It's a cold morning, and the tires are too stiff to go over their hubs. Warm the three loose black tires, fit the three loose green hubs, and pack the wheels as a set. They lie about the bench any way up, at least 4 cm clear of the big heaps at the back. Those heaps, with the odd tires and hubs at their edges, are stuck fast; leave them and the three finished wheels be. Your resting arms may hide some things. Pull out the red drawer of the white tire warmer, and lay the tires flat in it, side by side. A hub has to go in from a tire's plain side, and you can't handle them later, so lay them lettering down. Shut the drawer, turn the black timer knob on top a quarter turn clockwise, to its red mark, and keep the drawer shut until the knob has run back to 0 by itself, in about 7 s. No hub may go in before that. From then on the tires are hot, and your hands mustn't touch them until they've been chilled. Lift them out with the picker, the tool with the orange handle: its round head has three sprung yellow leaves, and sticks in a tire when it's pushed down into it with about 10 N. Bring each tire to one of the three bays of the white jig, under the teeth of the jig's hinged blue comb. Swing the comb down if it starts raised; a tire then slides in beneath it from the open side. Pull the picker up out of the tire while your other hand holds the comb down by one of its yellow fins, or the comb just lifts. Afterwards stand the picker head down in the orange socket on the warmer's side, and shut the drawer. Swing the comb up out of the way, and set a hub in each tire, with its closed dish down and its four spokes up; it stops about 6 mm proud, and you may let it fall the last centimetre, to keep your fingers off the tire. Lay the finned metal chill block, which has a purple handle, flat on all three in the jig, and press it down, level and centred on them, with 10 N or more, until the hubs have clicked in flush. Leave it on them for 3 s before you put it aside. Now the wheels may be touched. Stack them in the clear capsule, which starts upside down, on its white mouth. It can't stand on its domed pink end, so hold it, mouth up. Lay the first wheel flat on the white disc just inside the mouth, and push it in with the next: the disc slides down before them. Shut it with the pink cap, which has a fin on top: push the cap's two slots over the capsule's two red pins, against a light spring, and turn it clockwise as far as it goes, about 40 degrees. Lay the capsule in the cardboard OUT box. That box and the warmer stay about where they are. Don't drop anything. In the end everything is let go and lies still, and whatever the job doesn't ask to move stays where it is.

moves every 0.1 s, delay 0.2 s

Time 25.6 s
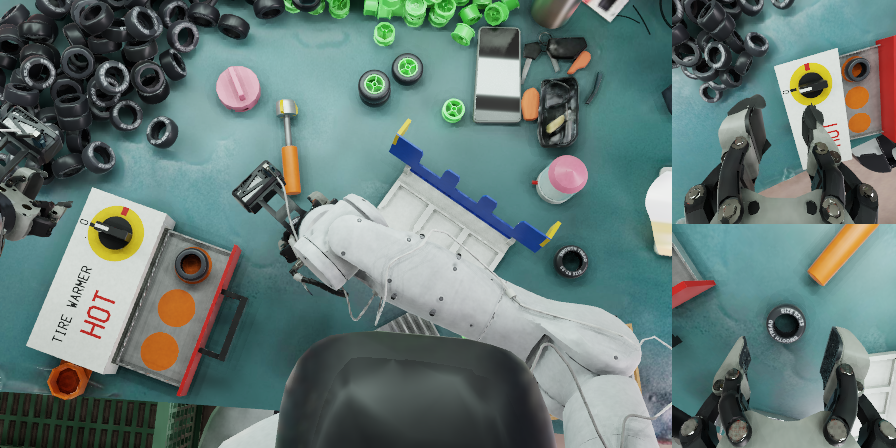C580 R487808305477595523571500570073e571744254 L409770303523589539584502446033e375700209

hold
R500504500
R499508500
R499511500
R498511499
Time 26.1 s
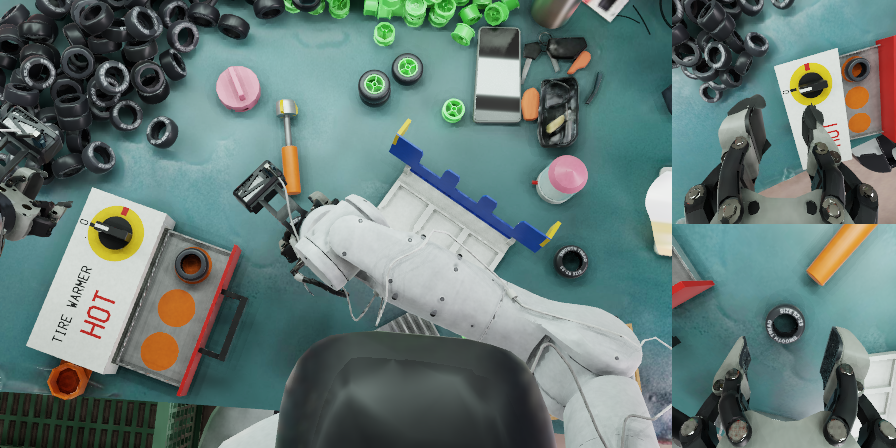C580 R487808305477595523571500570073e572744254 L409770303523589539584502446033e375700209

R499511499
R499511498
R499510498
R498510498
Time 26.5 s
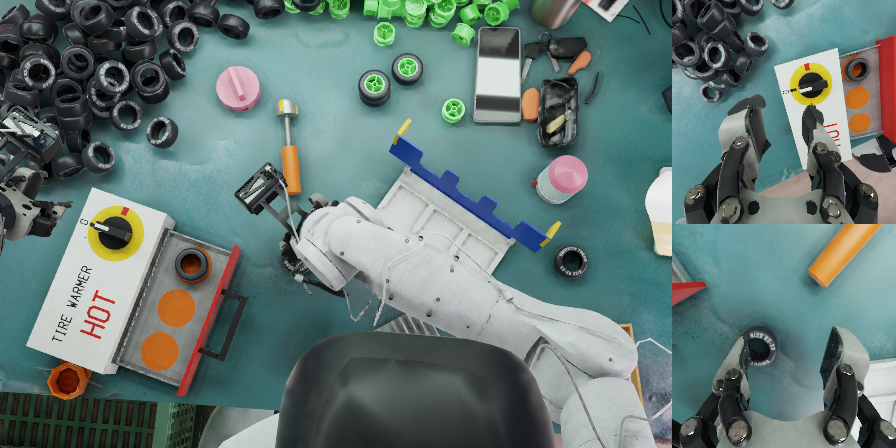C580 R487812305477595523572500570073e571745253 L409770303523589539584502446033e375700209

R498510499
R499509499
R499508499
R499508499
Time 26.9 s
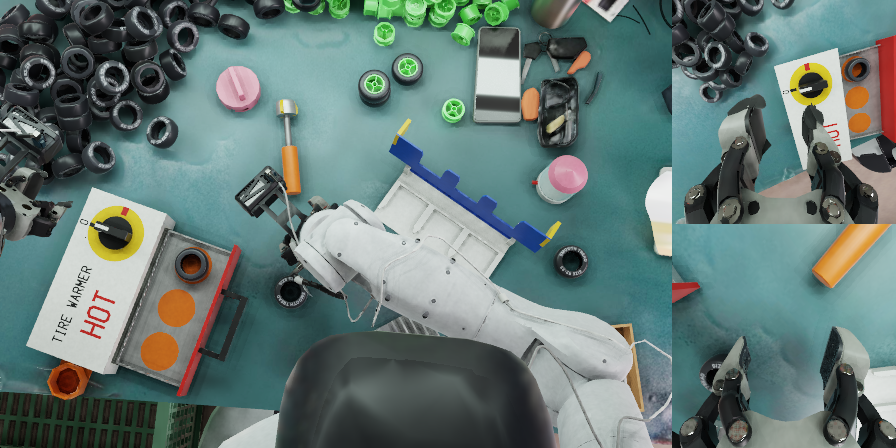C580 R487816305477595523572500570073e570746252 L409770303523589539584502446033e375700209

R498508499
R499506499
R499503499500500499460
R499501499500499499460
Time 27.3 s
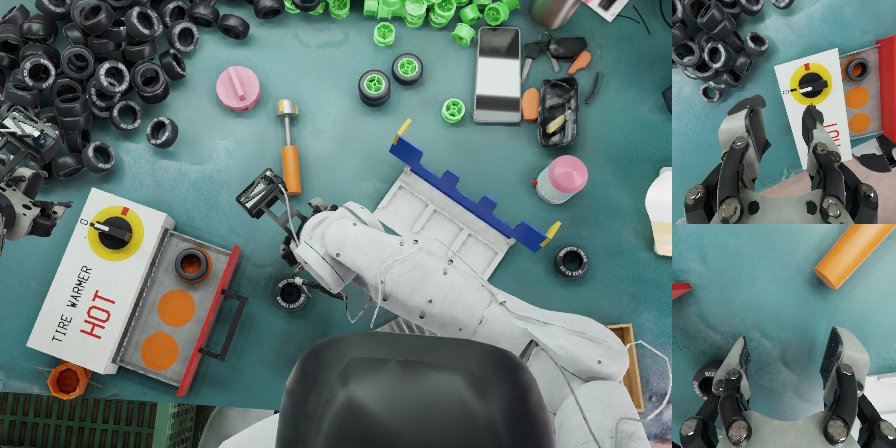C580 R487819305477595523572500570073e569746251 L409770303523589539584502446033e375700209

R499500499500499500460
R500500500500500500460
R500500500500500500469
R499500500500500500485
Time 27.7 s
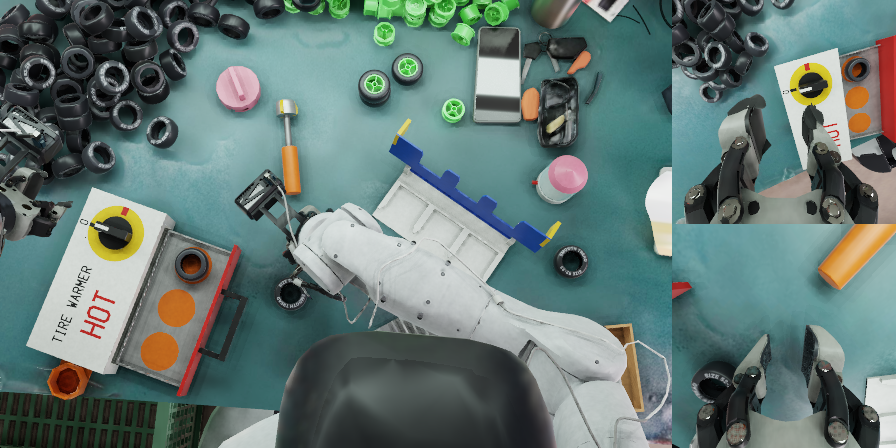C580 R487820305478595523571499570031e568747251 L409770303523589539584502446033e375700209

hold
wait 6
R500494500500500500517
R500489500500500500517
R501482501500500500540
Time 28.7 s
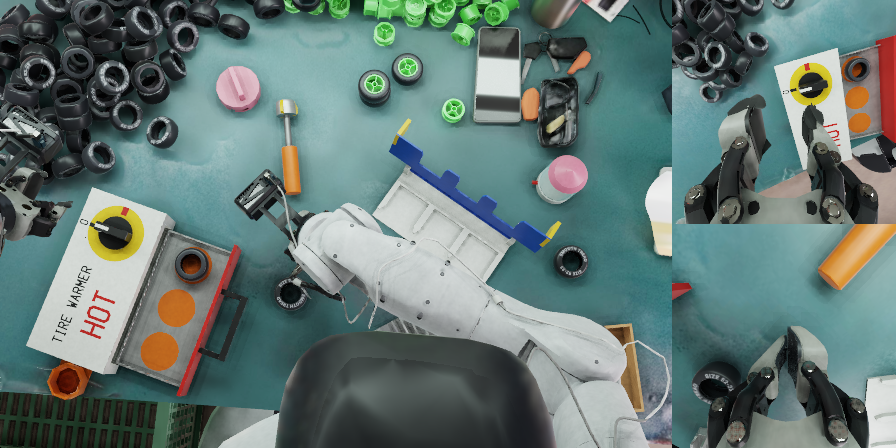C580 R487820305478595523571499570000e568747251 L409770303523589539584502446033e375700209

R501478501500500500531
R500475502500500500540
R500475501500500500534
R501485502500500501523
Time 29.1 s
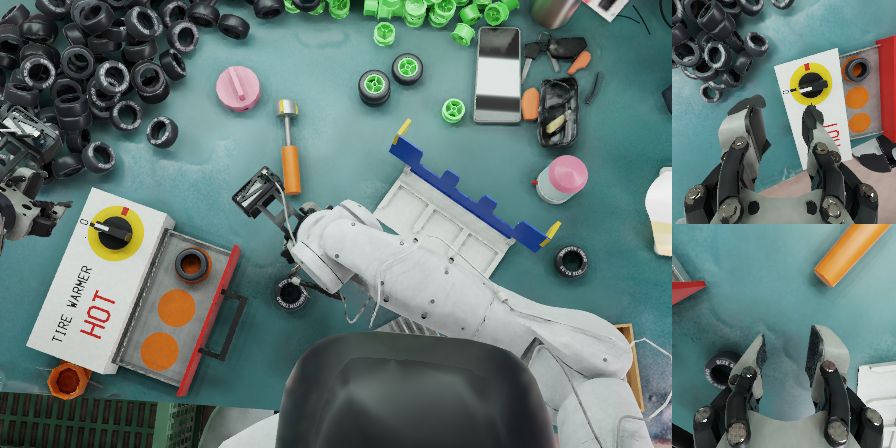C580 R486813305478595523571499570046e570745253 L409770303523589539584502446033e375700209

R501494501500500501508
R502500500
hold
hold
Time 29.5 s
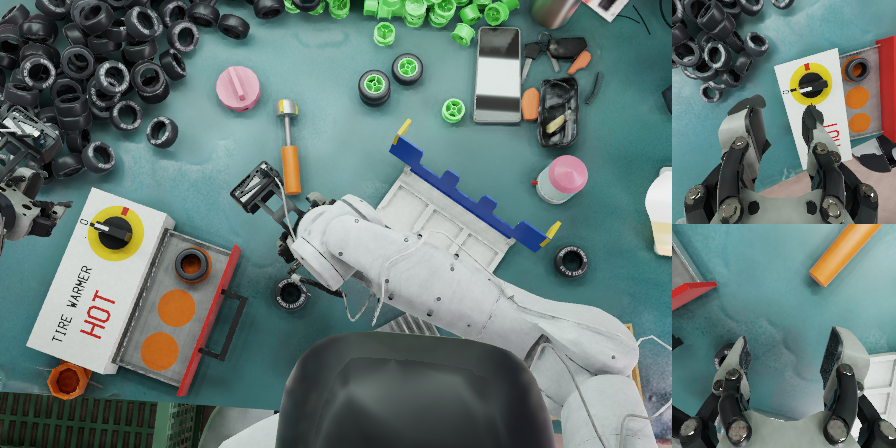C580 R486808305477595523571500570074e571744254 L409770303523589539584502446033e375700209

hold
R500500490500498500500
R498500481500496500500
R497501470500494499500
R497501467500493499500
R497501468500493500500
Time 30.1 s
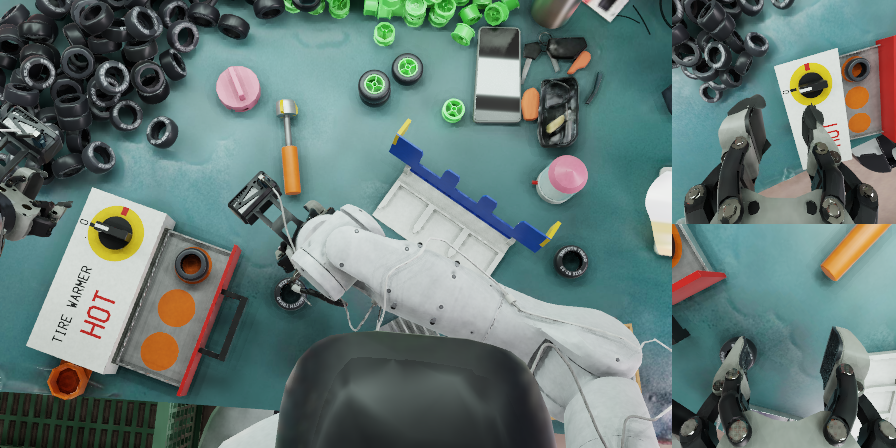C580 R486807300477595523569500573074e572745253 L409770303523589539584502446033e375700209

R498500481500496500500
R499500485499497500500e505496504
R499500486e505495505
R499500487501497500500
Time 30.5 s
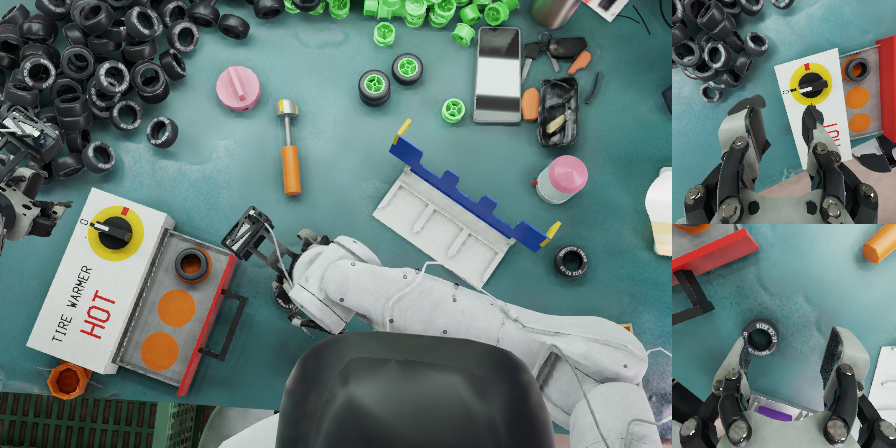C580 R484808290475595520563500578074e575746251 L409770303523589539584502446033e375700209

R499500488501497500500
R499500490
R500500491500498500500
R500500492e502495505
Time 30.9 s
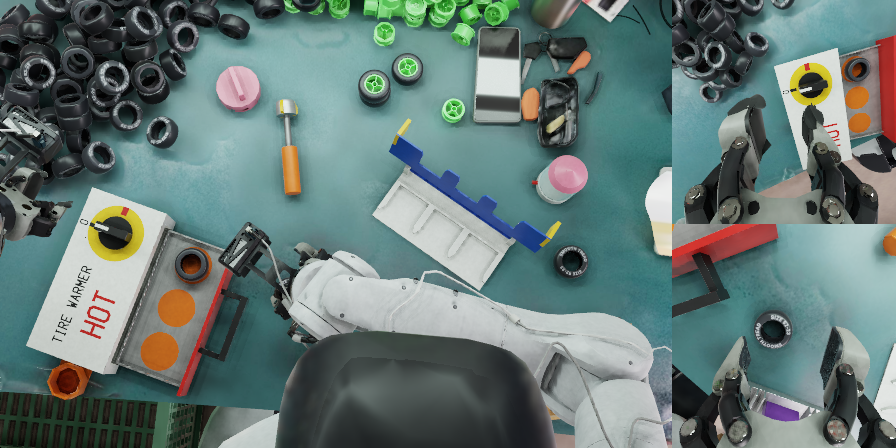C580 R484807285474595520561500579074e576745252 L409770303523589539584502446033e375700209

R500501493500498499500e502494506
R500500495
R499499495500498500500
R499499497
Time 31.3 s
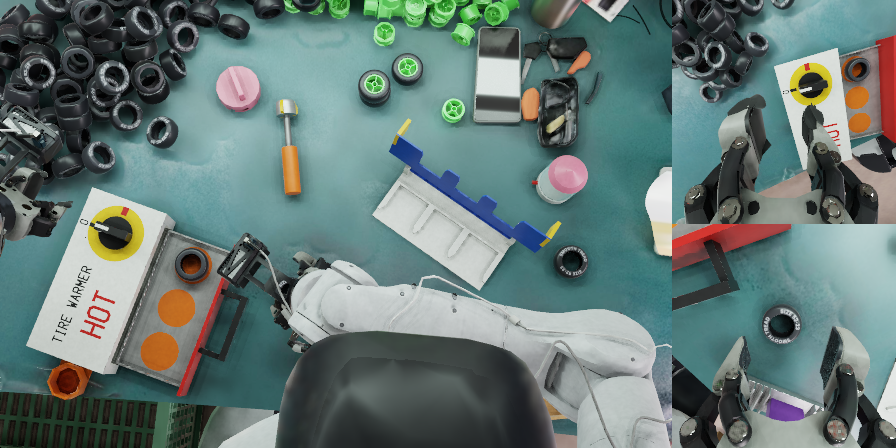C580 R483808282474595519559499581074e577744253 L409770303523589539584502446033e375700209

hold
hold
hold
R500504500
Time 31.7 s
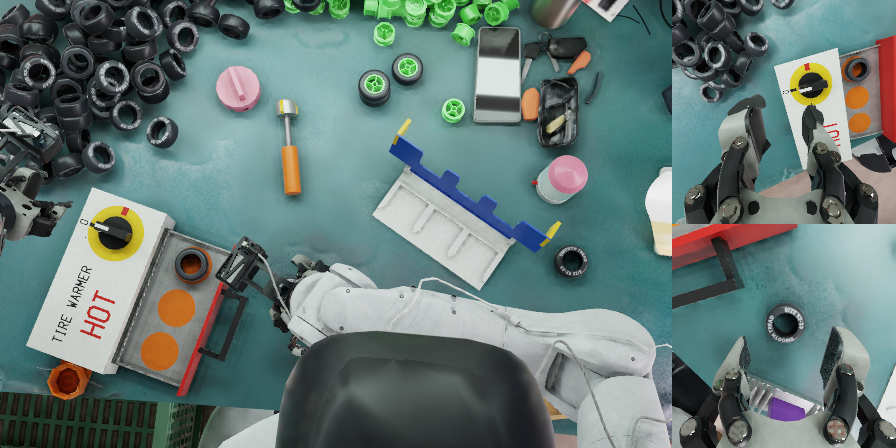C580 R483808281474595519558500582074e577744253 L409770303523589539584502446033e375700209

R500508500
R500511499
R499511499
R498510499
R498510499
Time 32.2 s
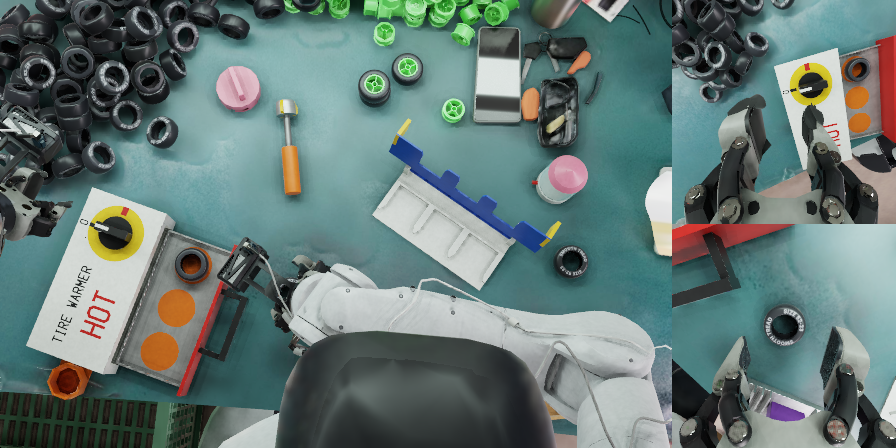C580 R483810281474595519558500582074e577745252 L409770303523589539584502446033e375700209

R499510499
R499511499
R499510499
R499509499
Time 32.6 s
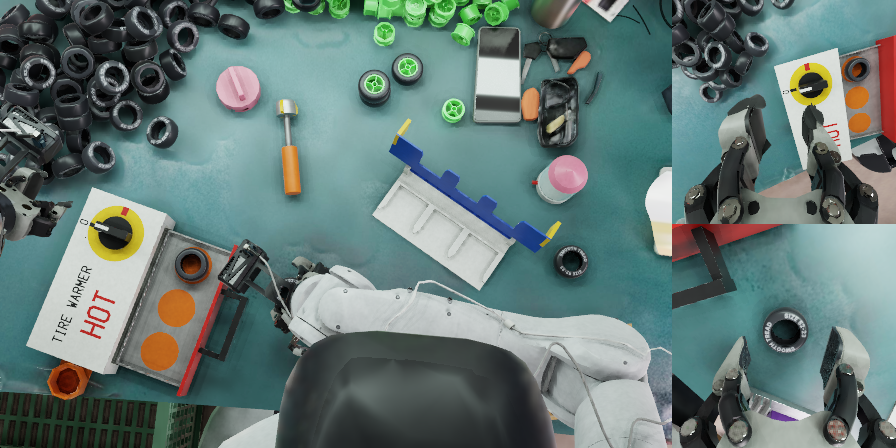C580 R483814281474595519558500582074e576746251 L409770303523589539584502446033e375700209

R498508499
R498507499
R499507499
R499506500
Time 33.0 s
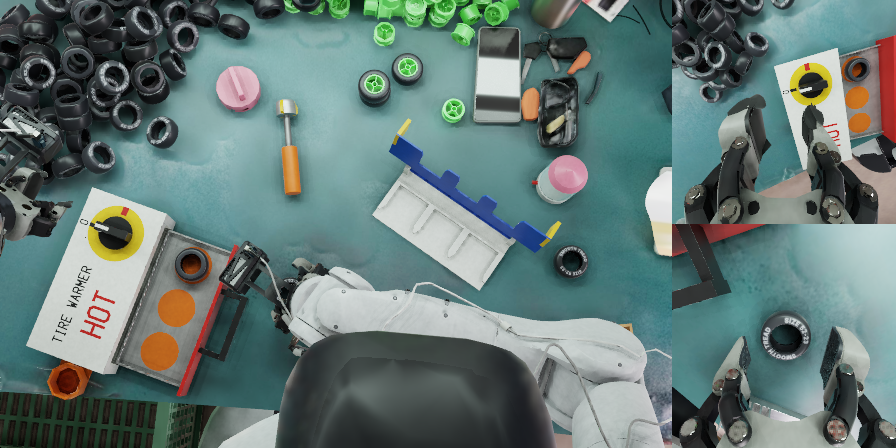C580 R483818281474595519558500582074e575747250 L409770303523589539584502446033e375700209

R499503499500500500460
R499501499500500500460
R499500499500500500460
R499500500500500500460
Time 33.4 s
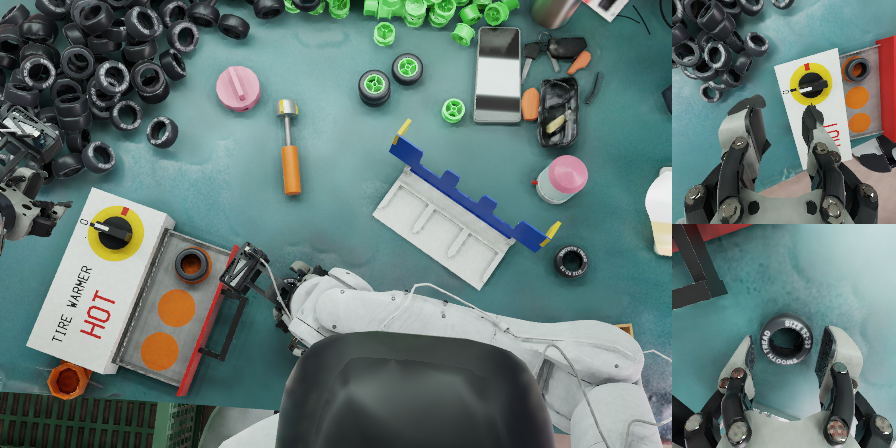C580 R483820281474595519558500582056e575747250 L409770303523589539584502446033e375700209

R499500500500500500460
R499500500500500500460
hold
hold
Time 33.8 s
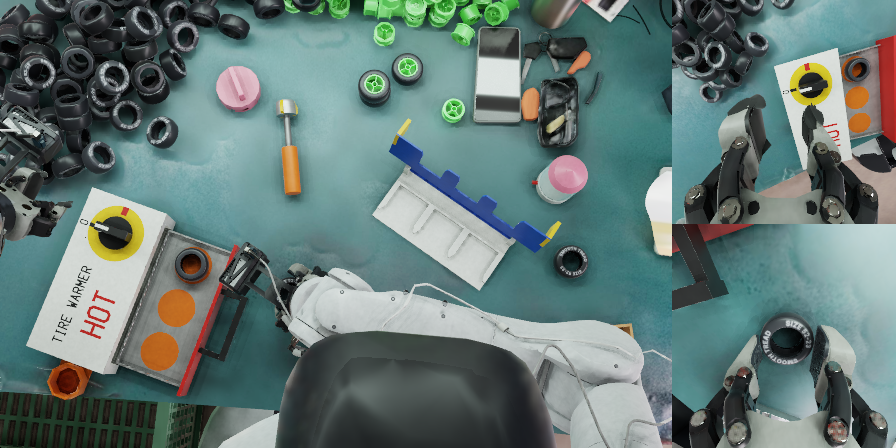C580 R482820281474595519558500582050e575747250 L409770303523589539584502446033e375699210

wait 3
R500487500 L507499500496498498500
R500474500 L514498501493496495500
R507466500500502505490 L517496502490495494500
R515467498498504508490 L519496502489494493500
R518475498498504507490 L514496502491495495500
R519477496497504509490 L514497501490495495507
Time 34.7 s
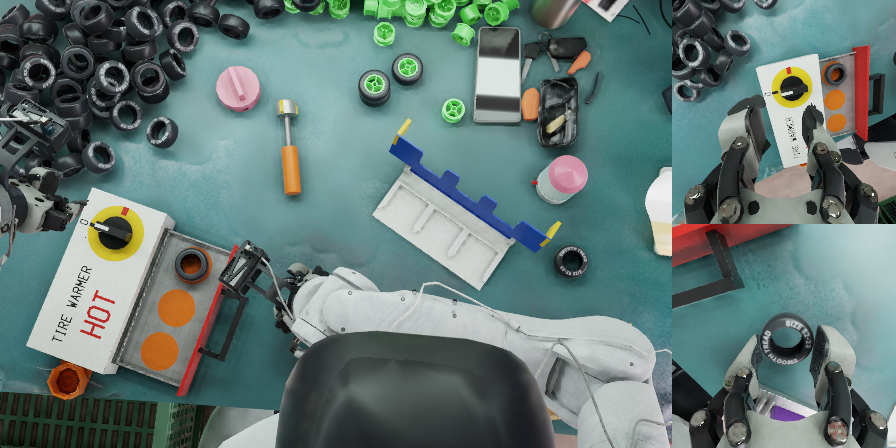C580 R484810280471594518559503581050e579746250 L416768303529591530587488452033e374692217

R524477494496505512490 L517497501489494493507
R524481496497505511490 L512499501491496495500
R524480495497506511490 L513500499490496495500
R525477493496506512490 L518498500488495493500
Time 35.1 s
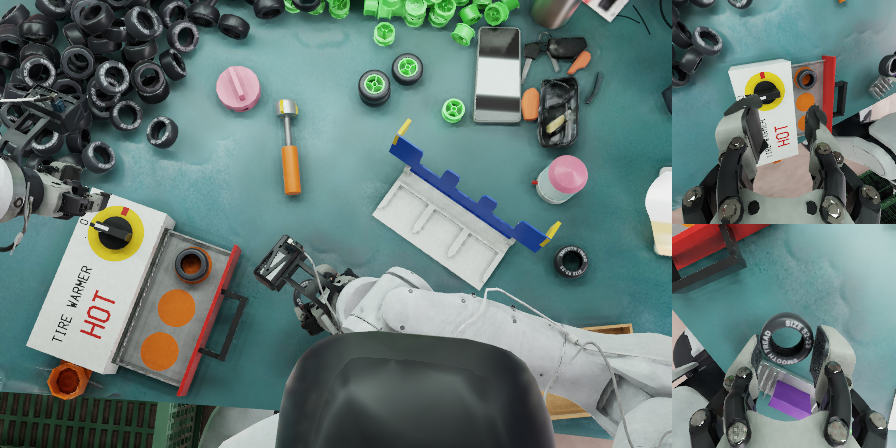C580 R492801278459590517563514577050e593745245 L424765304536591519588473462039e375676229

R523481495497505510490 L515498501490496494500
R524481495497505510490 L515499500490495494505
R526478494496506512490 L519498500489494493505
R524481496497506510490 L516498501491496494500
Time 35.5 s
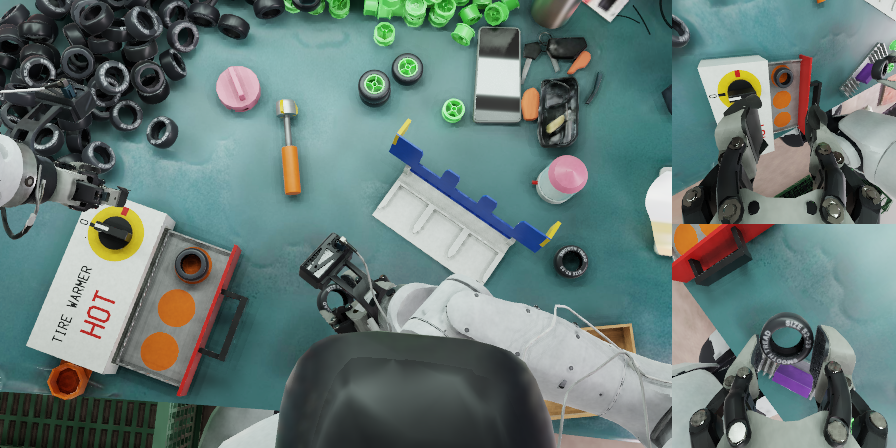C580 R501793276447583516565528571050e607742235 L431763304544589508587460473040e379669238

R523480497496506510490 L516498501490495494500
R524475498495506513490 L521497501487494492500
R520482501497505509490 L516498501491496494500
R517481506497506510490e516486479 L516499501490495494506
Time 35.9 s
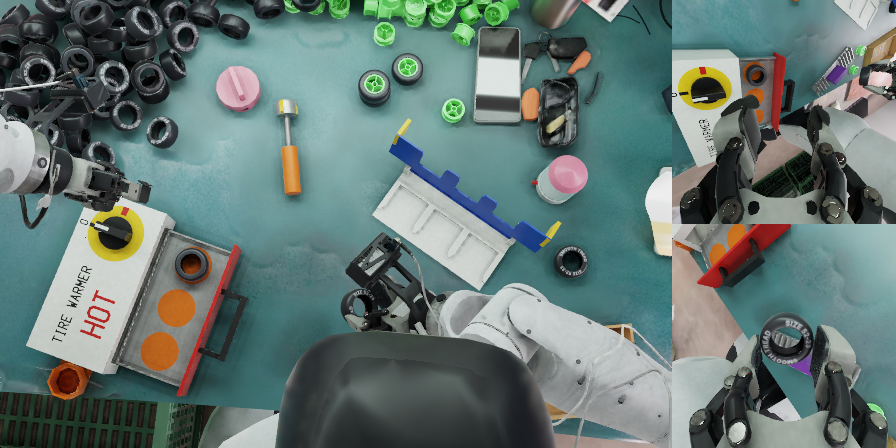C580 R509784273434574516564543564050e619736225 L439760305553585499584447487043e383668246

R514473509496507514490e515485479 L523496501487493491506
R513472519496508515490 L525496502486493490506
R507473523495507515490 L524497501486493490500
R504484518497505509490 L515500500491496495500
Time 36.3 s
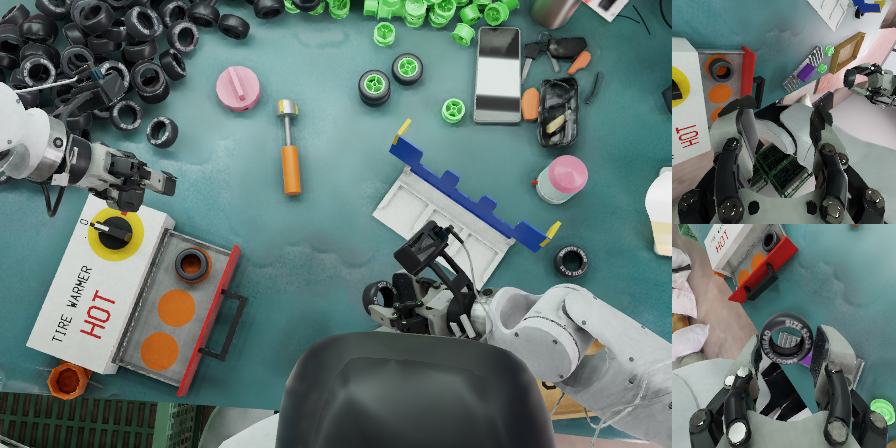C580 R515774276423561519560558556050e626729217 L448757306563577490578437504049e387668253

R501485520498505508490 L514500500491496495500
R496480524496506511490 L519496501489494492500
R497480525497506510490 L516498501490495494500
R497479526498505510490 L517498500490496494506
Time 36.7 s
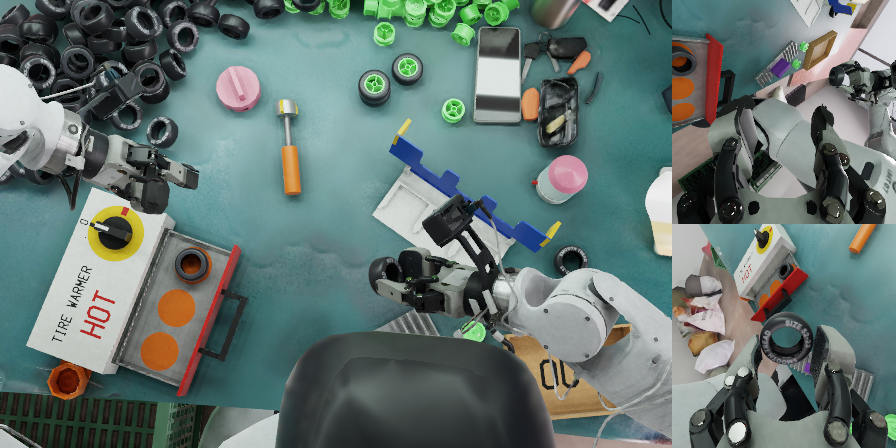C580 R516767284416550522553570548050e627729216 L456755306572568484570431520051e390671258

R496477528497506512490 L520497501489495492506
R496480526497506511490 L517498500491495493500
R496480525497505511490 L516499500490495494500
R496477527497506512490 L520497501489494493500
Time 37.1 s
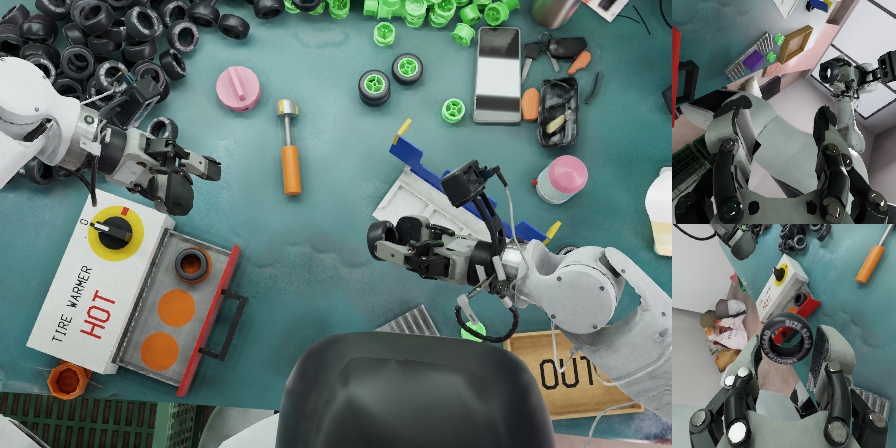C580 R515759294411537527545579540050e624732218 L463753307579558480560429535056e393674262

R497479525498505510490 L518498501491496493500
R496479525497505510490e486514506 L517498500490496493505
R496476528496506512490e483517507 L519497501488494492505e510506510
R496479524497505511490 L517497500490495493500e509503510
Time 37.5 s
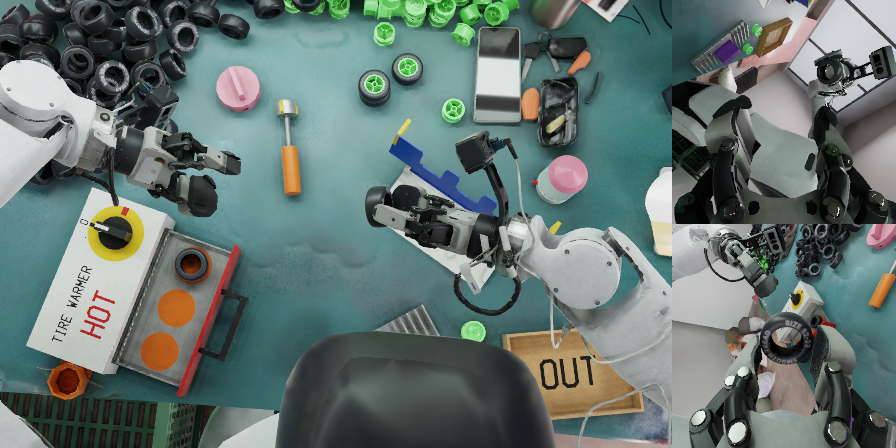C580 R513751303408525532535587534050e620736221 L470751308586547479550429549057e395678265

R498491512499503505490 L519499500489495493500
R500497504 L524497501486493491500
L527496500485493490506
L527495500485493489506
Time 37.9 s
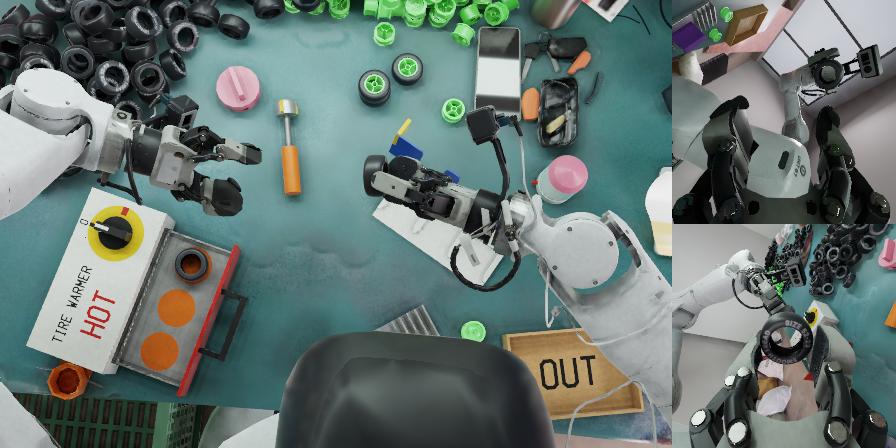C580 R512745310408516536527592529050e615740223 L478748310592533481537433565060e398680268

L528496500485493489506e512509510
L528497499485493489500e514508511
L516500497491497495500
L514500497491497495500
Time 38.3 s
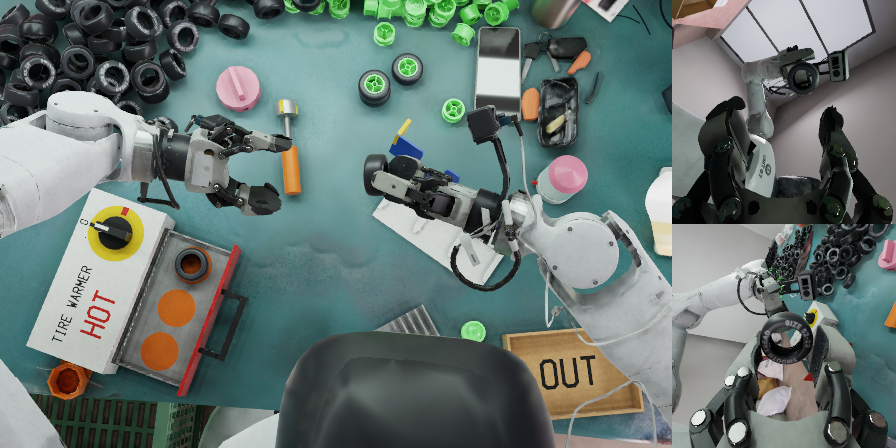C580 R512745310408515536527592530050e615740223 L488745313598514487519445581067e401685271

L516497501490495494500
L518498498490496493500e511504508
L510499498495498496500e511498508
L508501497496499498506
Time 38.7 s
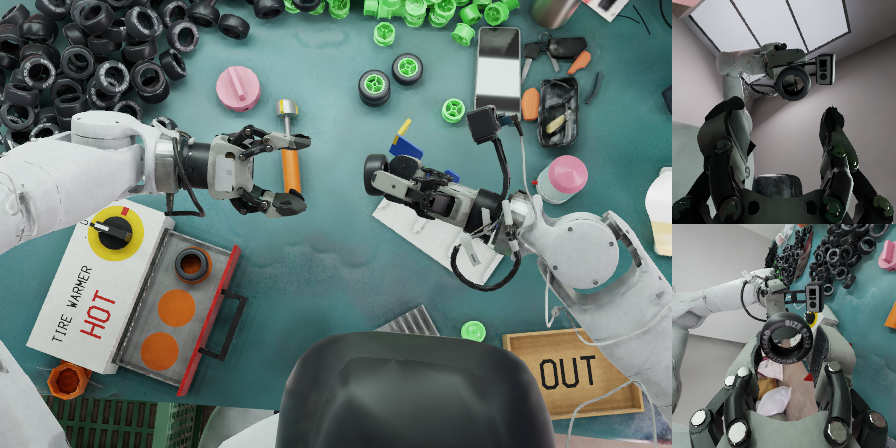C580 R512745310408515536527592530050e615740223 L494744313600504492509455589067e404687273

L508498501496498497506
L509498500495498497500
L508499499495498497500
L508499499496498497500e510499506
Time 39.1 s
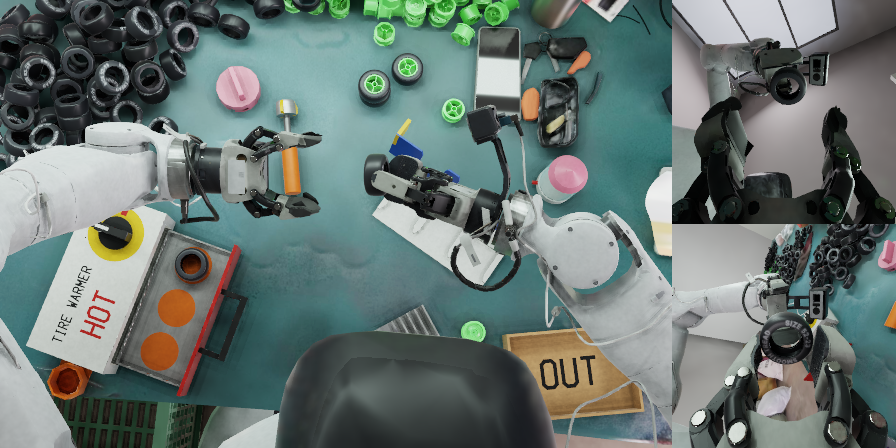C580 R512745310408515536527592530050e615740223 L497744313600499495505461592072e407688275

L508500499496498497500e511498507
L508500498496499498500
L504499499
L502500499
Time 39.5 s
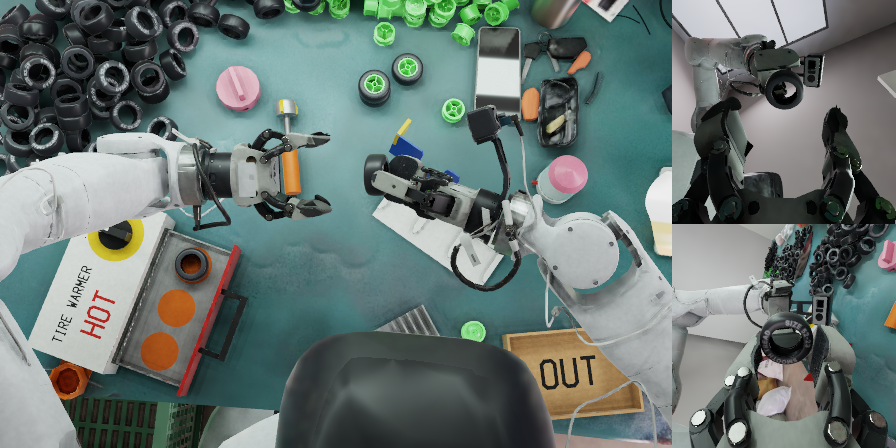C580 R512745310408515536527592530050e615740223 L500744314600495498500466594073e410688276

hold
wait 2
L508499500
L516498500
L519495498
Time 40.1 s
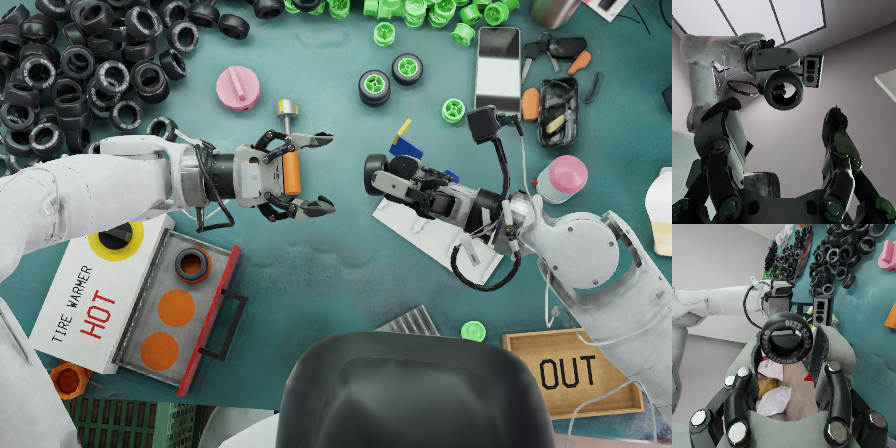C580 R512745310408515536527592530050e615740223 L501743314600494498500467595073e410688277

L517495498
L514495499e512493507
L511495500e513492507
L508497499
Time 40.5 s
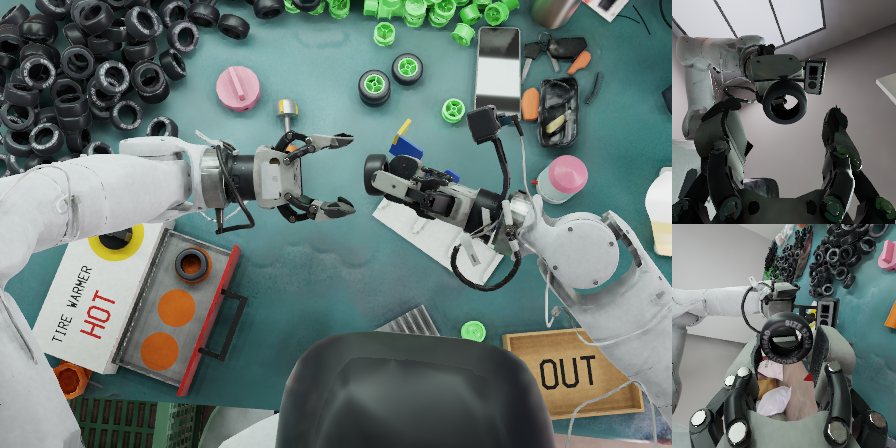C580 R512745310408515536527592530050e615740223 L508742313600494499499468595073e413688278

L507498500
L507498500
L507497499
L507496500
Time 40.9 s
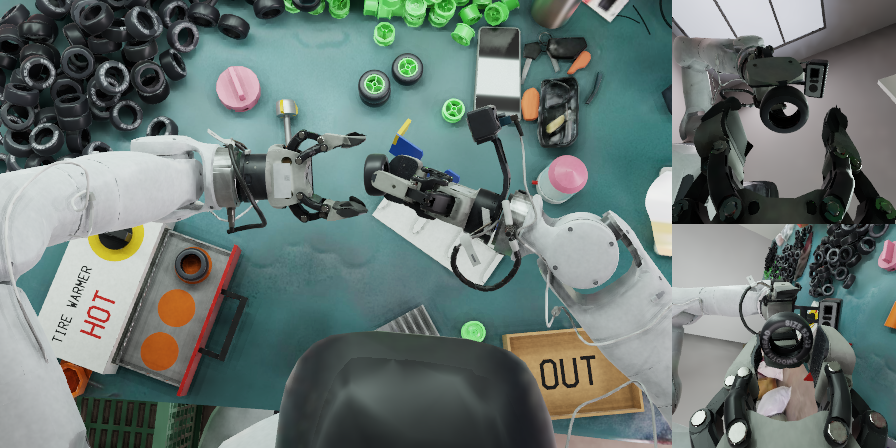C580 R512745310408515536527592530050e615740223 L511742313600494498500468595073e416686280

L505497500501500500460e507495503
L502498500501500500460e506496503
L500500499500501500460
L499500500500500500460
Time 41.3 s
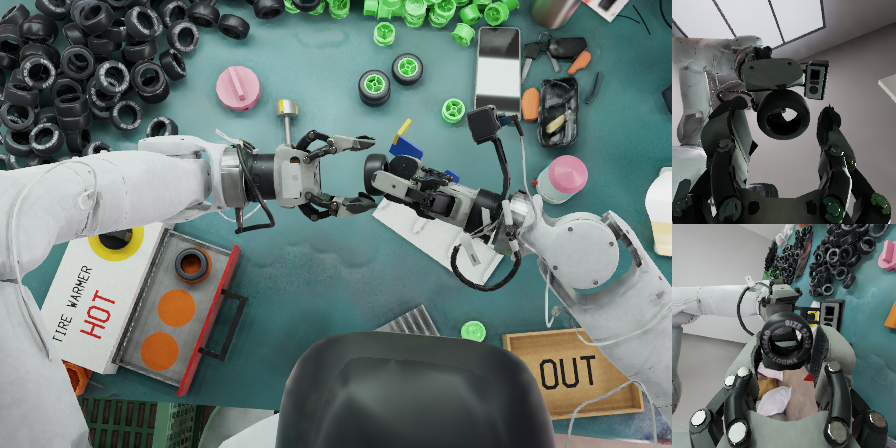C580 R512745310408515536527592530050e615740223 L513741313600494499499468595062e418685280

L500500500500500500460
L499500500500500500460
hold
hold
